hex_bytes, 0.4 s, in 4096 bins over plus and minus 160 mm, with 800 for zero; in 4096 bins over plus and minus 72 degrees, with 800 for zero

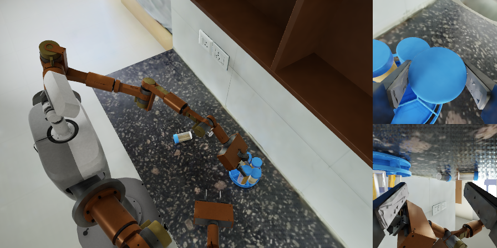R 124 1103 352, 9 40 91, -99 1 10, 58. L 273 1061 445, 59 59 -55, -52 -24 -82, 47. Camera 1185, 0 84 55, 100 0 0

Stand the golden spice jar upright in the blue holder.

8008008008008008005357C27C883882F7FA83FFC6
